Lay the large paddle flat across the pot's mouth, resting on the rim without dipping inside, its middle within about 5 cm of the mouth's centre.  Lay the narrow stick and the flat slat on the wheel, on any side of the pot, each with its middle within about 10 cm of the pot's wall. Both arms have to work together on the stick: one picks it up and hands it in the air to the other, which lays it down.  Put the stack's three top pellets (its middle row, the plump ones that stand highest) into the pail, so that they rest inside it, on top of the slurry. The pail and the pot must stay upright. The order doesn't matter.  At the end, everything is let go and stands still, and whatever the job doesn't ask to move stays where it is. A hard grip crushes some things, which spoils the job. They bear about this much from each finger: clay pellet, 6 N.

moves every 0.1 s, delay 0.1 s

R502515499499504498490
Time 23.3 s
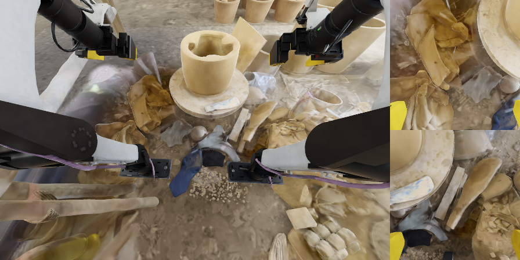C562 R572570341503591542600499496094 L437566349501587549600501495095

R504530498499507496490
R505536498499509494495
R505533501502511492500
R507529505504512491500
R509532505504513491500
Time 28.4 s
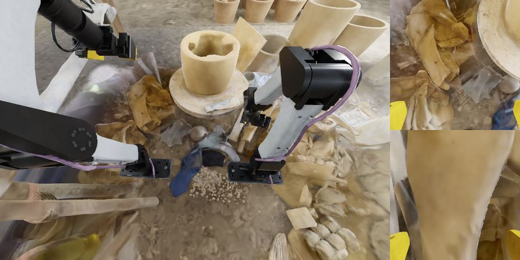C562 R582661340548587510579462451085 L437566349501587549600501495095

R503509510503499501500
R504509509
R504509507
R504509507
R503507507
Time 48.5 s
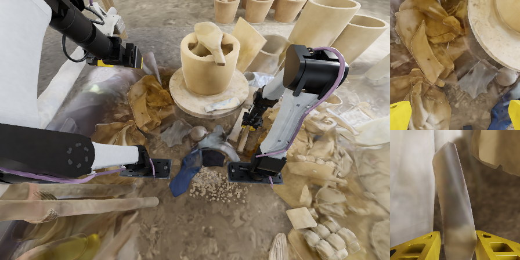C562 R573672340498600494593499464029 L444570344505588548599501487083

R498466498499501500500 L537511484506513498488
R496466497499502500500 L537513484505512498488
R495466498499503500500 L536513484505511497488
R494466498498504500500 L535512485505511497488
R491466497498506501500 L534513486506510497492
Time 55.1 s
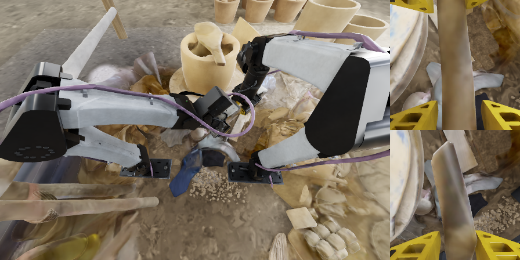C562 R544616331496600495562498421029 L526619317553578534554501416036

L502499499499501499488
L502499498499501499488
L502499499499501499494
L502499499499501499494
L502499499499501499494
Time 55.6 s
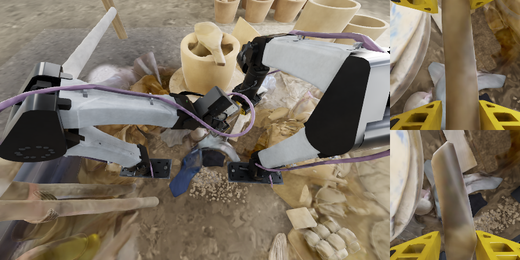C562 R544616331497600495562498421029 L526619317552578535555501416031

L502499499499501499504
L502499499
L502499499
L502499499
L502499498
L502499498
L502499499
L501499499
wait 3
R500500500500500501537
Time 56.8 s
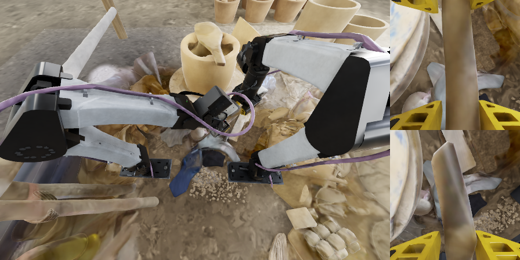C562 R545616331497600495561498421029 L526619317553578534554500416031

R500500500500500501537
R500500500500500500523
R501500498 L498499504503498501500
R502500498 L498499505503498502500
R502500498 L498499505503498501500
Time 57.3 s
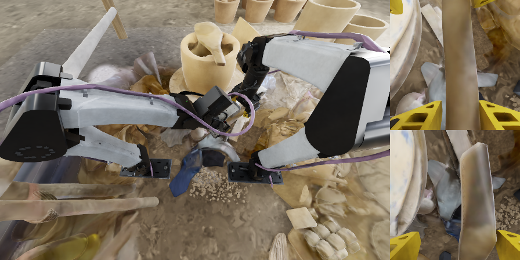C562 R544616332495600496562500421065 L527619316555578531552497415031

R502500498 L498499506503498501500
R502500498 L498499504
R501500498 L487508499502497501500
R501500498 L476517494501496501500
R501500498 L470522492500496500500
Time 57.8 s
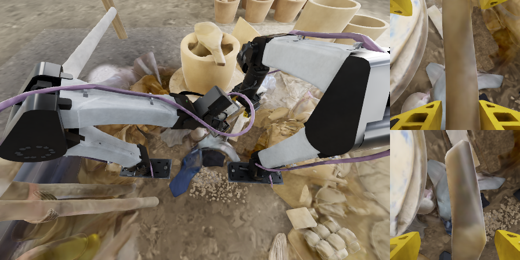C562 R544616331495600496562499421065 L525621317553578535554501416031

L462515497499491500500
L461504505499487498500
L458498509499484498500
L450500511498482500500
L445507509497481503500
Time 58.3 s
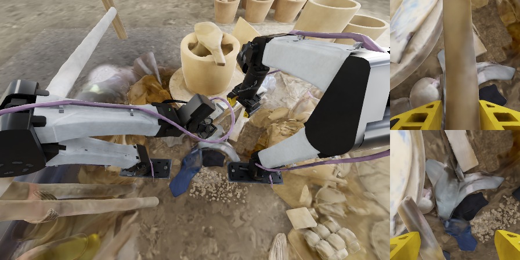C562 R544616331496600495562499421065 L513622317551576541562500422031

L443509509496480504500
L443511507496481504500
L443512506495481505500
L444513505495482505500
R503505498502497498500 L446513508494482505500
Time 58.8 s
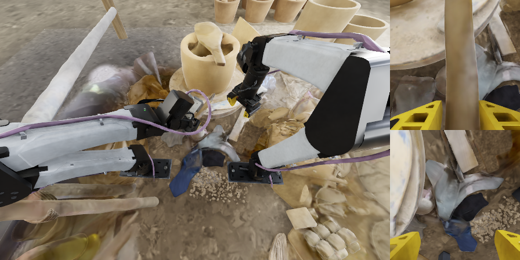C562 R544616331496600495562499421065 L495619323541575552579500439031

R507510497505493496500 L448514511494482505500
R509514496507490495500 L451514512493483504500
R511516496509487494500 L458514515493486503500
R511516499512485493500 L463513518493488502500
R511517501513484493500 L469512521494489502500
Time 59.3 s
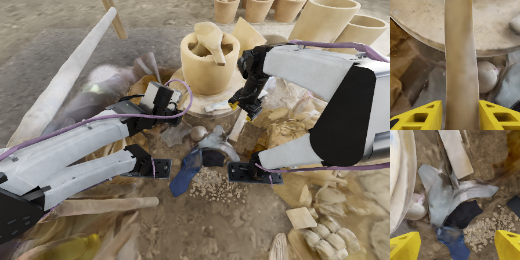C562 R547620328501600499567499426065 L476620332523577559593501463030

R511518502514483493500 L479507528495491500500
R511519505514483494500 L488501536498492499500
R511520506515483494500 L494495543501492497500
R509528509515484495500 L499493546502493497500
R508536511515486495500 L502493548503493496500
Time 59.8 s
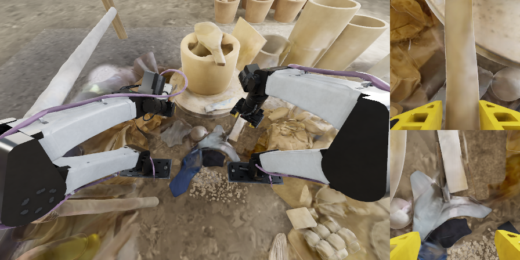C562 R551628325507599512580501440065 L466624344510583555598502479030

R507541514514487496500 L504494548502493497500
R504540519512491497500 L505496547502493497500
R500537524511494499500 L505496547502493497500
R498537525510497500500 L503497546501492497500
R498525521509498500500 L501498545501491497500
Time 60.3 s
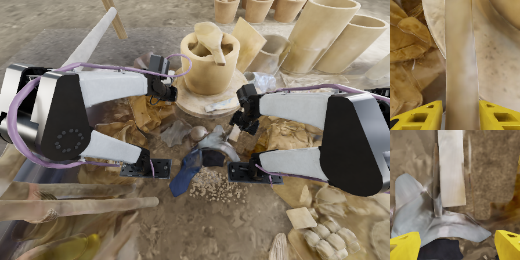C562 R553644325509598519587501450065 L467624363506583556599502486030

R498512517508499501500 L501499543500491498500
R499502516508499501500 L500500538500491498500
R500501511506499500500 L499501529500492498500
R500502506504499500500 L498502522499493498500
R500503503 L497503518498493499500
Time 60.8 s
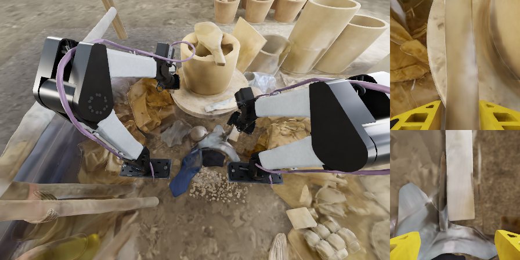C562 R553648329509596525587505451065 L469623379503582557600501493030

R501504501 L497503516498494499500
R501503499 L496504511497495499500
R501502499 L495506506497495499500
L495507505496495499500
L495507505496495500500
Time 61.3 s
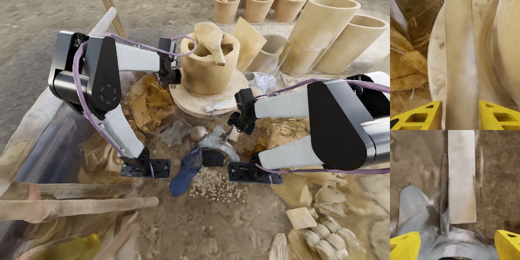C562 R552649330509596527588506452065 L470622387502581559600500497030

L495506505496496500500
L495506504496496500500
L495506501497496499500
L495507498497497499500
L494507496496497500500
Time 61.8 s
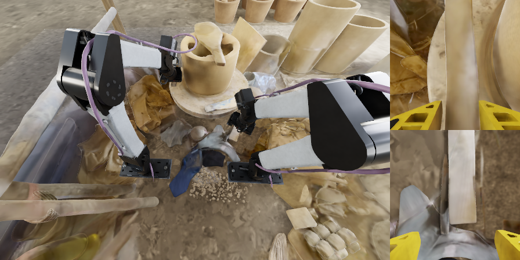C562 R553649330509596527588506452065 L470622390501581558600500499030

L494507496496497500500
L495507496497497500500
L495507496497497499500
L495506496497498500500
L497506496497499500500
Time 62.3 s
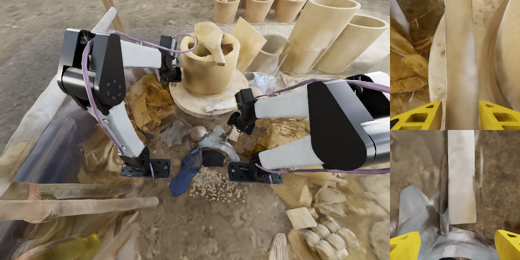C562 R553649330509596527588506452065 L469623390500582558600500501030

L499504497
L500502498
hold
hold
hold
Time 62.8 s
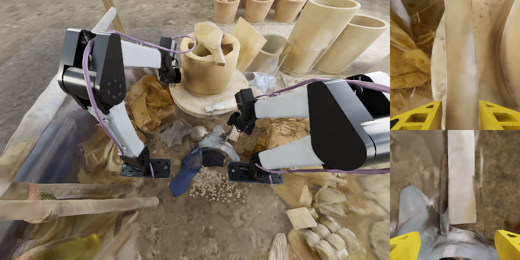C562 R553649330509596527588506452065 L468624389499583555600500502030

R500515499 L504511499
R500530498 L508524497
R499538498 L510531496
R498536504 L508528496
R496528514506500501500 L507516499
R496523518508500502500 L506505503504500499500
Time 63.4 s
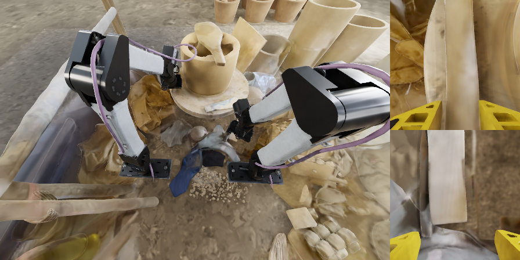C562 R554662324510598520588501452065 L468632387498585553600500502030

R496519516508500502500 L505502503504500499500
R496515514507500502500 L505504500
R496509513506500501500 L504505498
R496508512505500501500 L504505498
R497508510505500501500 L504505498
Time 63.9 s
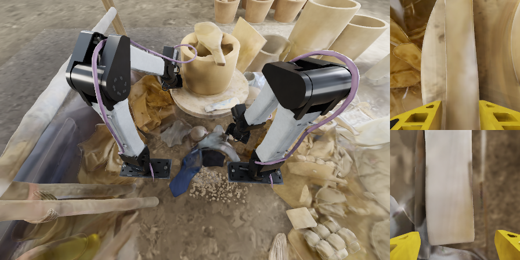C562 R553669326509597523588503452065 L469632388499583555600499503030

R498509507503500501500 L504505498
R498509506 L504505498
R497509506 L503504497
R497507505 L502502499
R497506505
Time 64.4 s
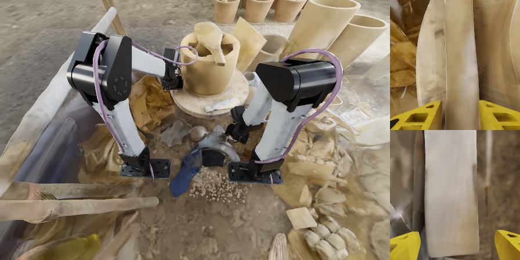C562 R553672327509597524588503452065 L470634388499583555600499502030

R497503506
R498503505 L500500500500500500521
R498502504 L500500499500500500521
R498502503 L500501499500500500514
R498502503
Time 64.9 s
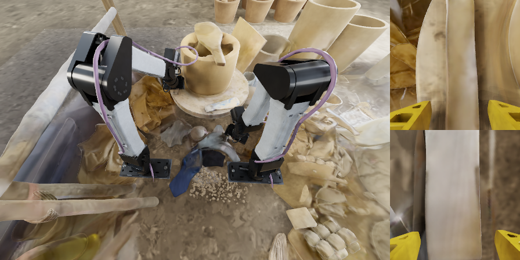C562 R553673327509596525588504452065 L470633388499583556600499502050

R498502502
R498501502
R498500502
R498500502
R499500502
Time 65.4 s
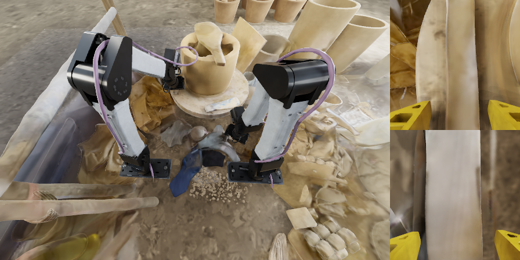C562 R553674328509596526588505452065 L470634388499583556600499503050

hold
hold
R499500501501500500460
R499500501501500500460
R499500501500500500460
